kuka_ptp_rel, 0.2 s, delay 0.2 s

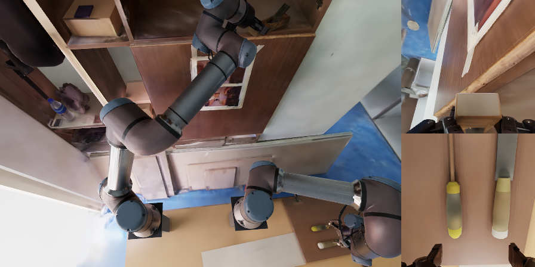R joints -22 -20 87 -139 -99 -204, -132 -825 135, -2 33 -94, -100 -7 0, 87. L joints 43 -60 42 -125 -102 10, 634 -319 1039, 37 -73 -58, 89 45 0, 50. Camera -101 -26 1489, 49 -2 -87, -7 -100 -2

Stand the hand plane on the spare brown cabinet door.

R: GRIP(87.6)
L: PTP_REL {A1 -1.62, A2 -2.35, A3 0.87, A4 1.28, A5 0.52, A6 -0.45}
L: GRIP(10.2)
